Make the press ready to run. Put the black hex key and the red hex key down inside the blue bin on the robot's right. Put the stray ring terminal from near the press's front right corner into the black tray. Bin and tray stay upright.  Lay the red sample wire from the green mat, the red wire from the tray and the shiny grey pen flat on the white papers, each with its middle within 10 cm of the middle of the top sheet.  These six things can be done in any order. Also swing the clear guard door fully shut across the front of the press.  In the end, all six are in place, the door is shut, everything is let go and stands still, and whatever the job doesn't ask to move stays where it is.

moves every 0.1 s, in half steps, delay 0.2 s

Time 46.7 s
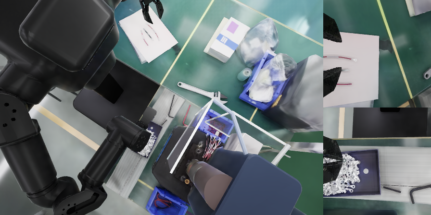C580 R478746257501600504587501451004e429648208 L492735409526590466420500440050e436598429

R526534507496494497497
R502524499498498501515
R499510503500498500515
R501502502500500500512
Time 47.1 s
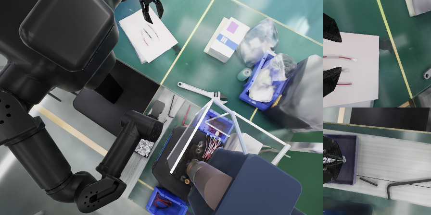C580 R487752262501600503591500459004e442647212 L492735409526590466420500440050e436598429

R499502503500500500505
R499502503
R501500502
hold
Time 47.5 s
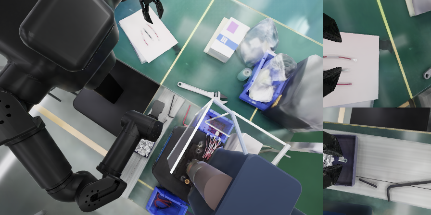C580 R487753262501600503592500460017e443647212 L492735409526590466420500440050e436598429

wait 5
R506476506502498499500
R511454512505498497500
R546452548519494492500
R574464576530490489500
R591478590534490487500
R592486592535490486500
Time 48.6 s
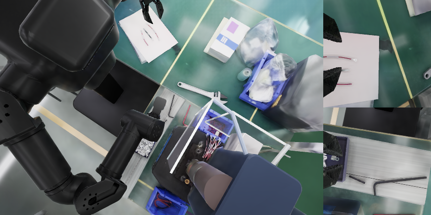C580 R495745273505598517594501465017e444645212 L492735409526590466420500440050e436598429

R576506580530490489500
R560524566526492493500
R529536537514496497500
R506542511
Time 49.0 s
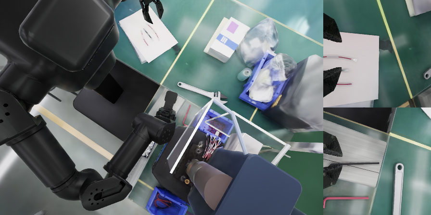C580 R510744288512592537596499471017e447646215 L492735409526590466420500440050e436598429

R495528503
R496512502
hold
hold
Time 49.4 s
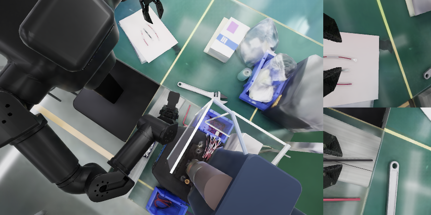C580 R513750291512591541596500472017e448649218 L492735409526590466420500440050e436598429

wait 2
R498506501
R498512501
R499516503499500503500
R499516503
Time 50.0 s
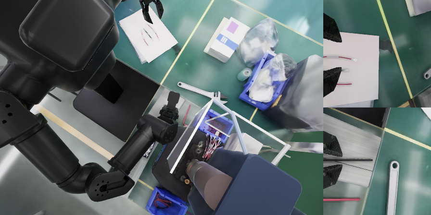C580 R513750291512591541596500472017e448650219 L492735409526590466420500440050e436598429

R497514504
R496516502
R497512499
R497508499
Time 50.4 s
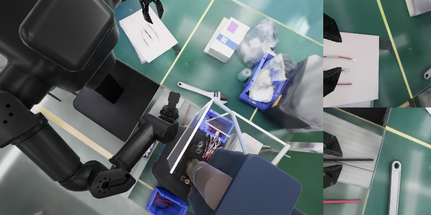C580 R513753291511591540596500472017e449651220 L492735409526590466420500440050e436598429

R498506501
R498506501
R498504501
R497506499
